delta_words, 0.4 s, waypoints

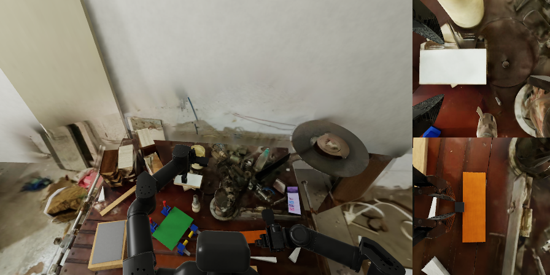R 294 1157 334, -2 98 20, 100 0 7, 25. L -105 1137 710, 0 100 0, -19 0 -98, 94. Camera 1226, 1 74 68, 100 -1 0

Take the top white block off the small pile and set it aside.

R right 0 open 1 L right 1 down 5 away 5 tipaway 0 close 1
